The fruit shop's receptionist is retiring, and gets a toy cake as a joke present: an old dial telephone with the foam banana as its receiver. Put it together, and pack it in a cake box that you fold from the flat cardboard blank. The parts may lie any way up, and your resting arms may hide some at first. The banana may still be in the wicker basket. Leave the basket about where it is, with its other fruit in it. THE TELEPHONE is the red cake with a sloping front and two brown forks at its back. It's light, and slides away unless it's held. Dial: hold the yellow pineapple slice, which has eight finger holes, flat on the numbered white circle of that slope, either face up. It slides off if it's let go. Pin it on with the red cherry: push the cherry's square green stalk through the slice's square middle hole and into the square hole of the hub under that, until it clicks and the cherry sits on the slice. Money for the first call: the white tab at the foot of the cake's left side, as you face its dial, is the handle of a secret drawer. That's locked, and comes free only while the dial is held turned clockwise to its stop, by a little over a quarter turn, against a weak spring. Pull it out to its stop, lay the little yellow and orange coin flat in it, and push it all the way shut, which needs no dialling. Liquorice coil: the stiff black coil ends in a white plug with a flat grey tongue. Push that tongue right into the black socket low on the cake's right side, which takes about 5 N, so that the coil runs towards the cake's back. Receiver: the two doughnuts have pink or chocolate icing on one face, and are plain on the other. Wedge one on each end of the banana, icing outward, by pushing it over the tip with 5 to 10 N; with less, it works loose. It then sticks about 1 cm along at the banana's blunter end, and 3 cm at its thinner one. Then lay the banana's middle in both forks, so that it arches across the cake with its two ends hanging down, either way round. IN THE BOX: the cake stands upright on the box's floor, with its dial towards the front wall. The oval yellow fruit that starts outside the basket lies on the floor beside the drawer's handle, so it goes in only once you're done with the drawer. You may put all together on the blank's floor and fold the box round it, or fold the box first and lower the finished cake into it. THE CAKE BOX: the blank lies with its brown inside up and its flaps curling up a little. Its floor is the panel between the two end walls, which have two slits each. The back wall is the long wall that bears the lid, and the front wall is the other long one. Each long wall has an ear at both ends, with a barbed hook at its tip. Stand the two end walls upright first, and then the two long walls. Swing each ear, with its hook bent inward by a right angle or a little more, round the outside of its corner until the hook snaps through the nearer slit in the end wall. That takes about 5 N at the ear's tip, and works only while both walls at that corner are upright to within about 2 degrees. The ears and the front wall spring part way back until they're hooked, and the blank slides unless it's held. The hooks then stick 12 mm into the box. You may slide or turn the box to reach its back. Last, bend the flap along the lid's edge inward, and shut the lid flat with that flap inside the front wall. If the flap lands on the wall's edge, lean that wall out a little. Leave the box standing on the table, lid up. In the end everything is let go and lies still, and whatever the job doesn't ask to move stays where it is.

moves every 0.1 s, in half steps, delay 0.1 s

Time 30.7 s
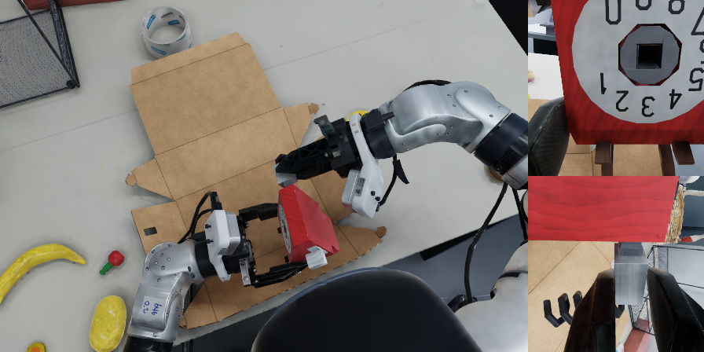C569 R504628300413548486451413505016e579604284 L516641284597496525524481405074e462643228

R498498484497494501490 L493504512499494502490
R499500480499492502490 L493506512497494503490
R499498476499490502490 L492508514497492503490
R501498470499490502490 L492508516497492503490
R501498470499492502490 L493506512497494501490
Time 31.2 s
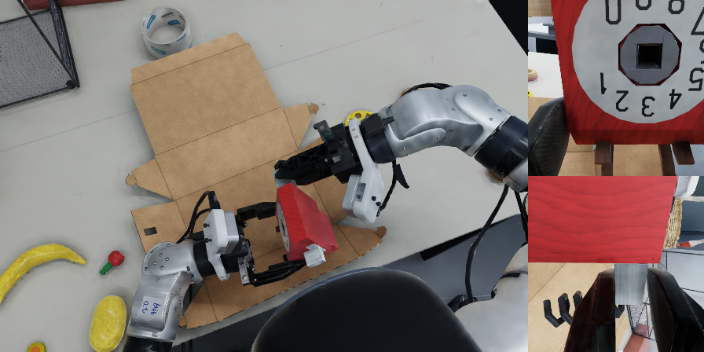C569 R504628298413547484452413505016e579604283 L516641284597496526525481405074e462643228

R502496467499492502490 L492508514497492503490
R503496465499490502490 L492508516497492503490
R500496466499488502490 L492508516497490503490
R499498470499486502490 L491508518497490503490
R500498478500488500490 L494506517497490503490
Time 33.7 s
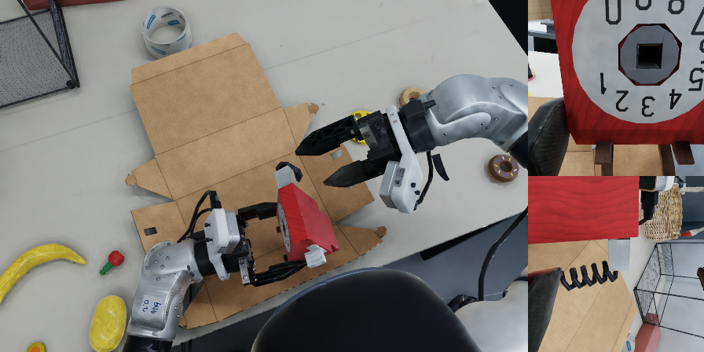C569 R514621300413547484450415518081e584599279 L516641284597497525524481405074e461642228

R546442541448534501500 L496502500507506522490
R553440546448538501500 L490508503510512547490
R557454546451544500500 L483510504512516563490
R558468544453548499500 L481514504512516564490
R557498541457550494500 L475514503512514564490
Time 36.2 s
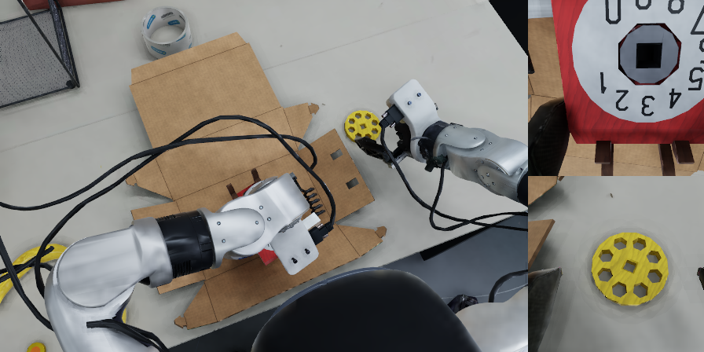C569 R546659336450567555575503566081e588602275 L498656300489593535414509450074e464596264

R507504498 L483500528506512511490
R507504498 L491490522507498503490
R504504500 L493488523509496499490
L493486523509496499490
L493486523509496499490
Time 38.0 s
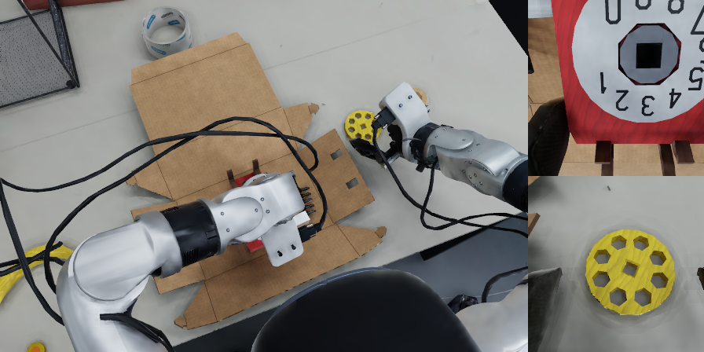C569 R544664337451567555576502565081e586606277 L496659305488591540408506460074e466598265

R499512508 L498516495
R497508507 L498512495
R495510507 L500508496
R493510508 L498508495
R492510510 L498508495
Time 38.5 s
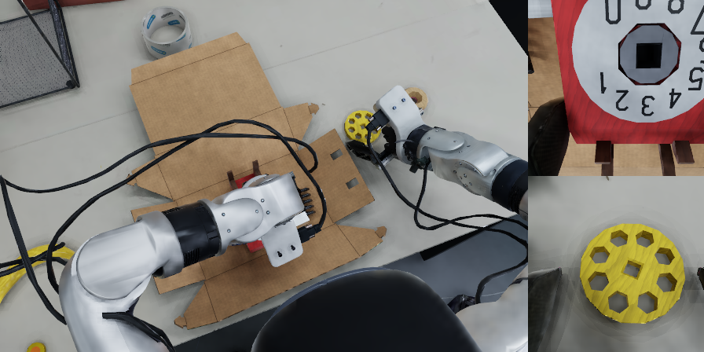C569 R544668338451568555576502565081e584609278 L496661305488591540408506460074e466598265

R495506509 L498508495
R497504503 L498506495
R498504499 L499504497
R499504497
R499504497
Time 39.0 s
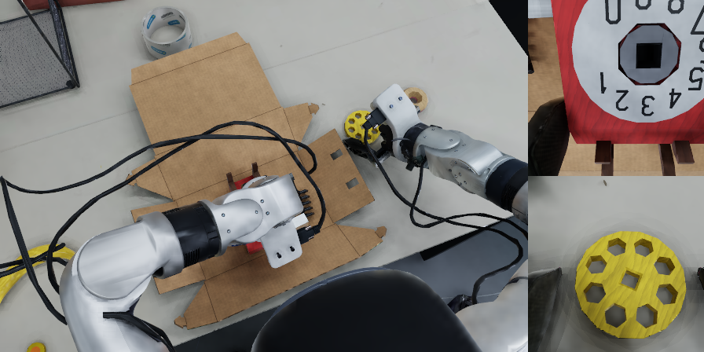C569 R543669340451567556576502565081e583611278 L496661305488591539408505460074e466599265

R499504497
R499504497
R499504497
R499504497
R499504497
R499504497
R499504497
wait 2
R501502498498500499460 L501500498501500498514
R501502498498500499460 L501500498501500498508
R500502496498500499460 L501500498500500500506
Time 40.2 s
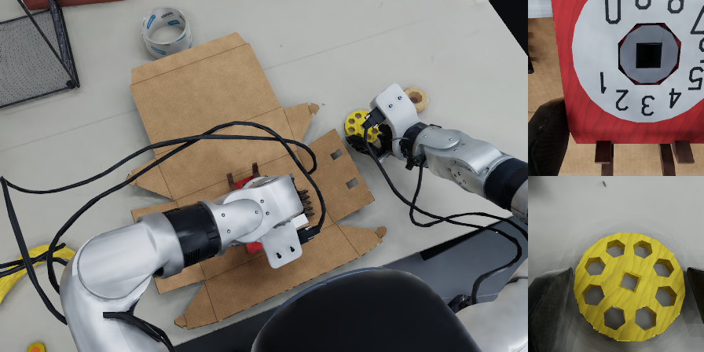C569 R543669340451567556576501565065e583611279 L496662305488591539408505460077e466599265

R501502498498500499460
R501502498498502499460
R503502499498502499460
L502482494
L505464487
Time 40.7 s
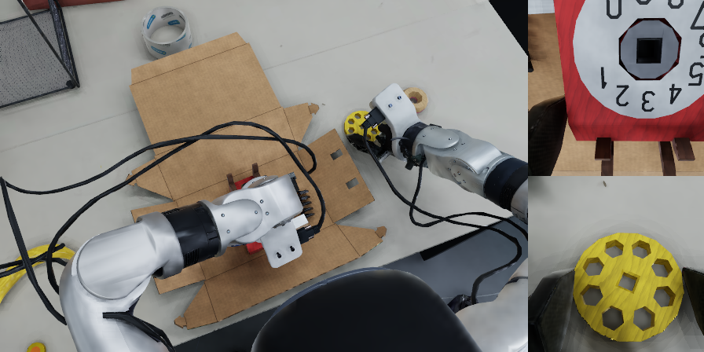C569 R543669340451567556576501565062e583611279 L496661305488591539408505460080e466598265

L508450484
L511448483
L479458471501482485500
L447468460503462471500
L422470451500448466500
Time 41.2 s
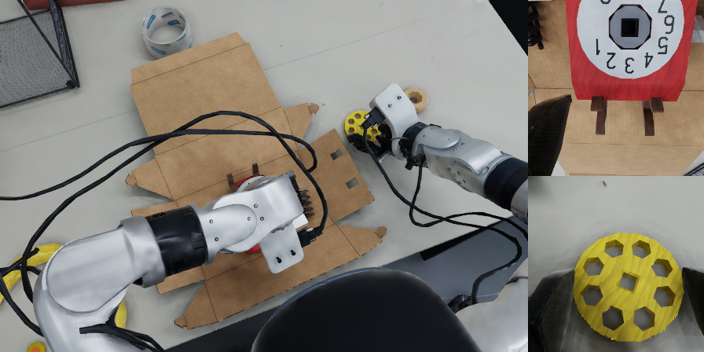C569 R543669340451567556576501565062e583611279 L492652301488591540412509454080e461594261

L424470447498448465500
L423466449495446468500
L426466452493446469500
L433468457490446470500
L436470460489444472500
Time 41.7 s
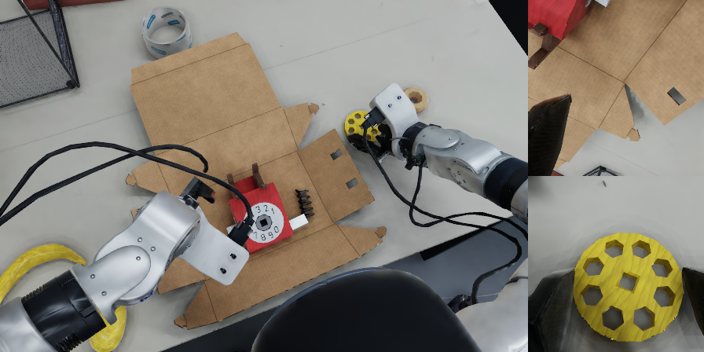C569 R543669340451567556576501565062e583611279 L471645290492593535445525420080e445591242

L441474464489442474500
L439476470489440474500
L438482476490438477500
L441488480491436479500
L446498485489434483500
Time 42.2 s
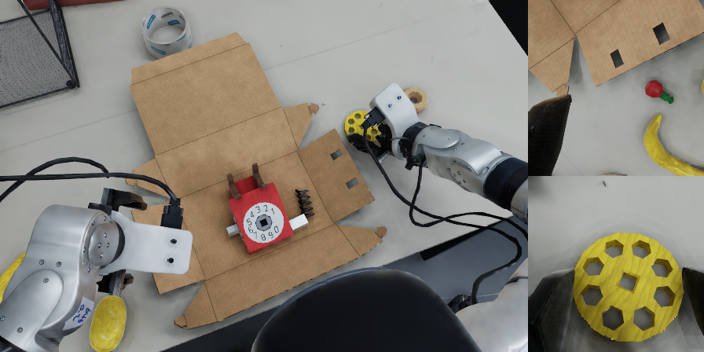C569 R543669340451567556576501565062e583611279 L456640282494596526491525404080e442590229

L447504488491432486500
L451516494488432491500
L456528498486432497500
L462544505480432507500
L467556509477432515500e509530572
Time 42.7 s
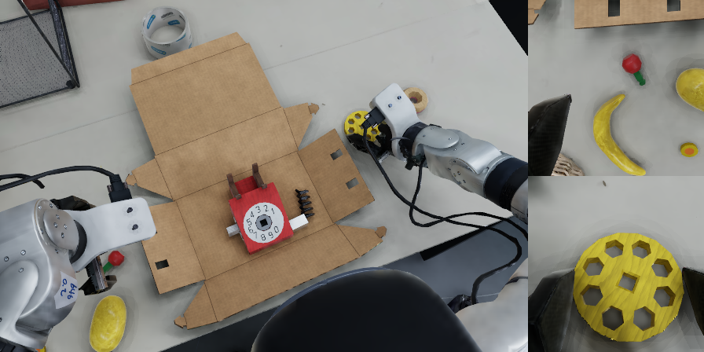C569 R543669340451567556576501565062e583611279 L446642279490598515539517409080e442591231

L477564510471438521500e522536592
L475564514470440527500
L478552513464446531500
L476550501457446533500
L474526496472462523500
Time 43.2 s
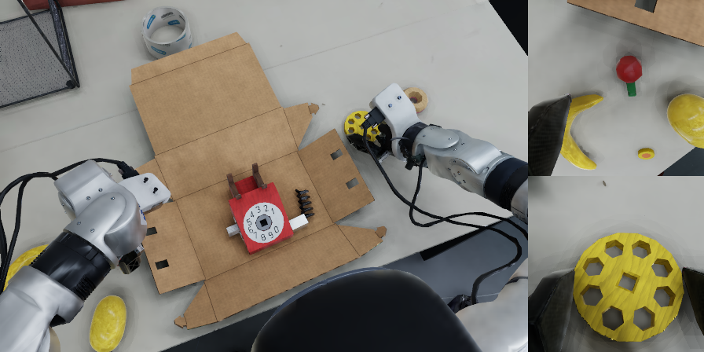C569 R543669340451567556576501565062e583611279 L446656281475595482569505428080e449598250

L474504496491478513500
L478494496500490506500
L489496500
L491496501
L493496502
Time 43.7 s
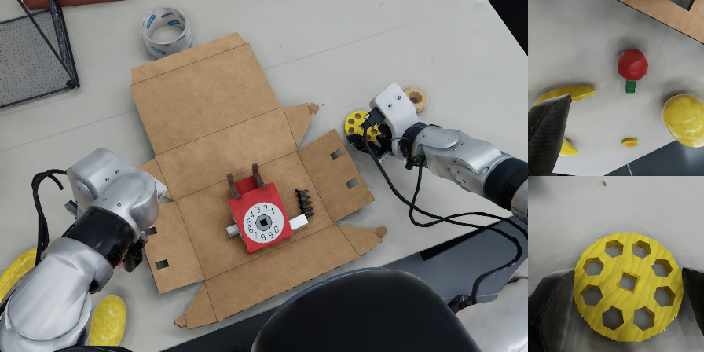C569 R543669340451567556576501565062e583611279 L443659280471591470577504437080e454600257

L495496502
L497498501
hold
hold
hold
L502518501500504500461
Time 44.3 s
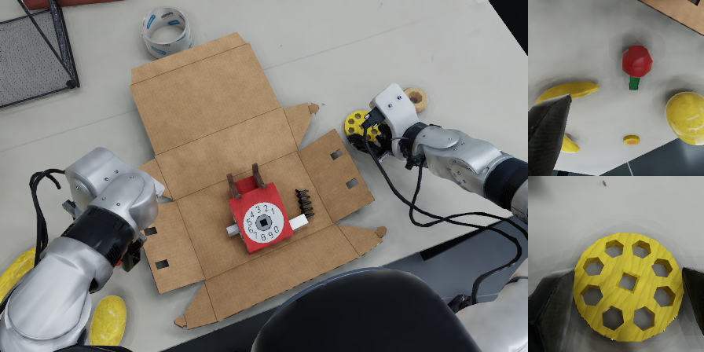C569 R543669340451567556576501565062e583611279 L443658280470591470578505437080e454600257

L503532499500506500461
L503532499501504498475
L501526498501502498494
L499526497
L499526497
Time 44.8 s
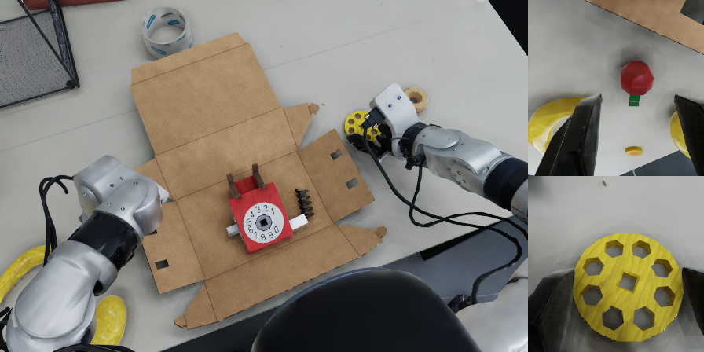C569 R543669340451567556576501565062e583611279 L443663279469591471576505435042e454603257

L500518500
L500514500
L499516497
L500520496
L500520496e502504501
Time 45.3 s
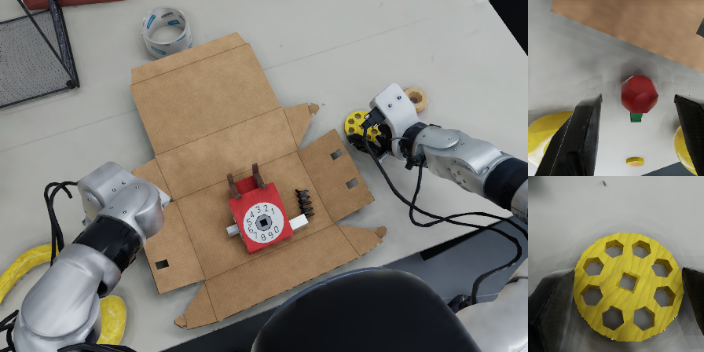C569 R543669340451567556576501565062e583611279 L442667279469591471576505435042e454606257

L499516497e501500503
L502510494
L501506496
L503502497
hold
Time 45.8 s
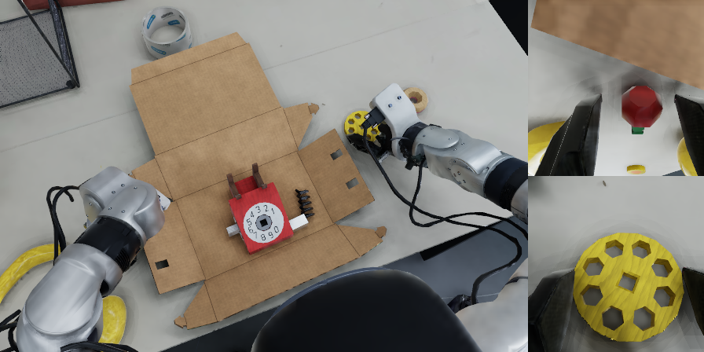C569 R543669340451567556576501565062e583611279 L442669279469591471576505435042e454606257

hold
hold
hold
L500500500500500500460
L500500500500500500460
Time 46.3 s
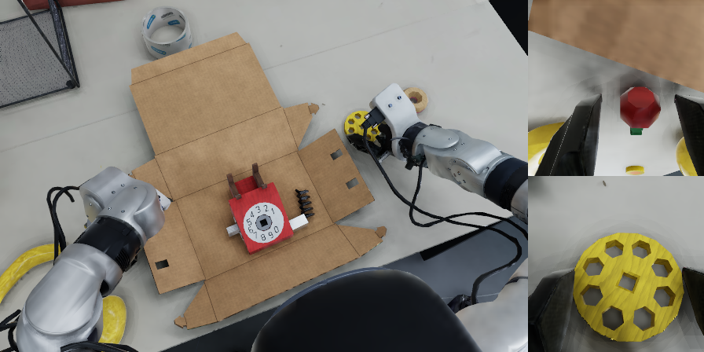C569 R543669340451567556576501565062e583611279 L442669279470591471576504435035e454606257

L500500500500500500472
L500500500500500500479
L500500500500500500479
L500500500500500500479
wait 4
R500478500 L500478500
R500456500 L500456500
R502436488520486499490 L515450501517510485490
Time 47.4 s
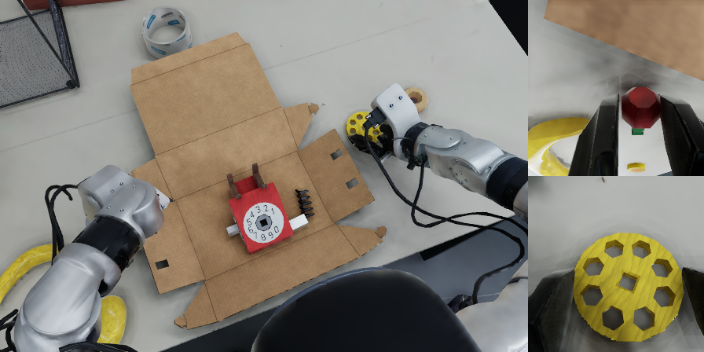C569 R544668339453569554576501565062e584609278 L442667279469591472576506435021e453605256

R499414485544472502490 L528460500530520471490
R486394469558456505490 L558458510543528461490
R467388451555446506490 L587454519548534459490
R437392441549440506490 L604446521551532457490
R416404435544436504490 L613442518551530457490
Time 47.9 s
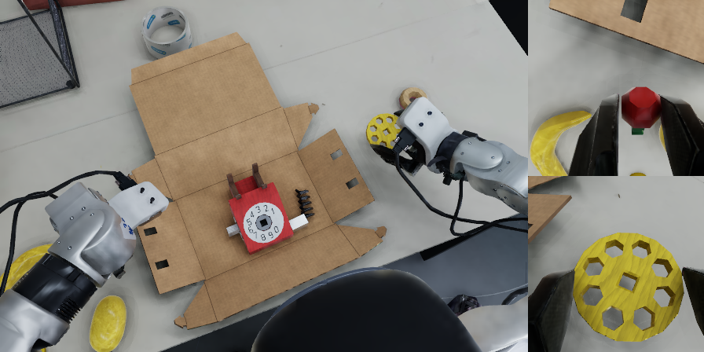C569 R548655331443559558560482578062e590599271 L449658280488599498569507428021e444599244

R395426432534434500490 L620442516551528456490
R389444432529434496490 L622442513553528456490
R380462432525434490490 L623448509553528456490
R378474434524434488490 L623448509553528456490
R383490431523434485490 L618456505553528456490
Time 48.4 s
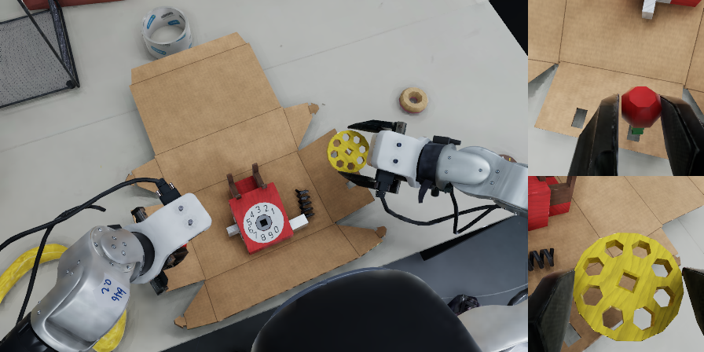C569 R526645316423553536518464592062e590596271 L474650283521592532557515420021e441604232

R390498434524436483490 L612460504555528457490
R402508432522436481490 L606466504554530459490
R411516431521438480490 L599470506556530461490
R432526431520438482490 L583478508559530465490
R449532431517436483490 L571488506558532467490
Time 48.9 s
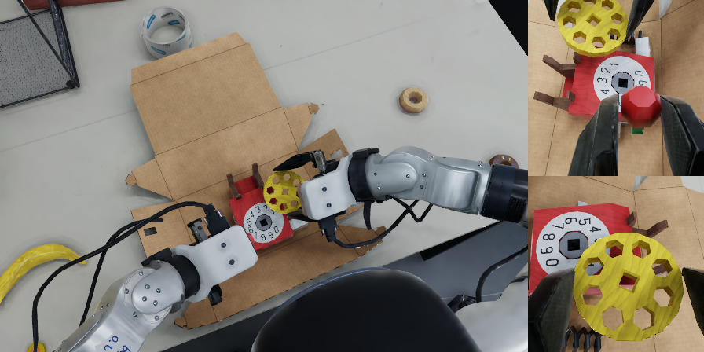C569 R504649300422562504469455584062e583607280 L498646284556564553548528417021e441613225

R471532448515436482490 L547496507556530470490
R483528461515436484490 L529504507553530473490
R492514482512456492490 L515504501534520483490
R494498493509476499490 L506502496517510494490
R493486497505490504490 L503500493
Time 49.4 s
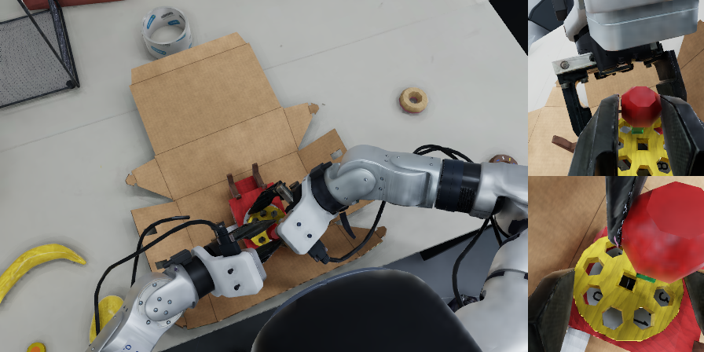C569 R499658290435573480434458563062e575613285 L507645288575531558540549423021e445626222

R489482496503492508490 L503500493
R486480497503492508490 L503500493
R486480497503492508490 L503500493
R490484498504496506490 L501498496
R494490500 L503496497
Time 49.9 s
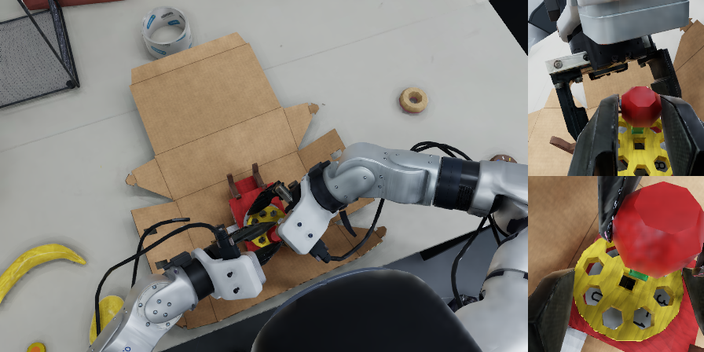C569 R499657290434573479433457560062e574613285 L507646287576530558540549423022e445626222

R496494499 L501496498
R497496501
hold
hold
hold
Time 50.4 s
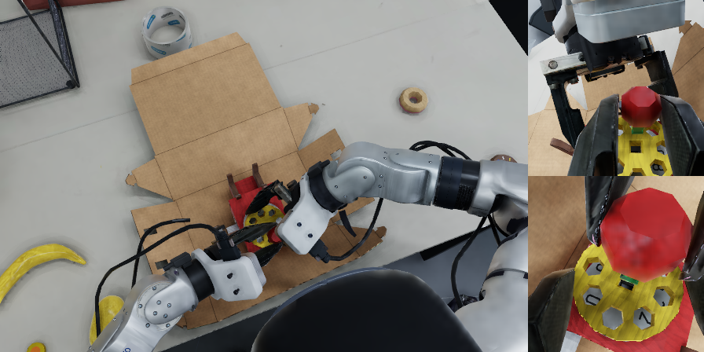C569 R498656290434572479433455559062e574613285 L507645287576529558540549423022e445626222

hold
R499504502 L499510504498502499490
R499508504 L496518509
R498508506 L493524512
R500508504 L495518507
R502510505 L498514506
R501510503 L497514507
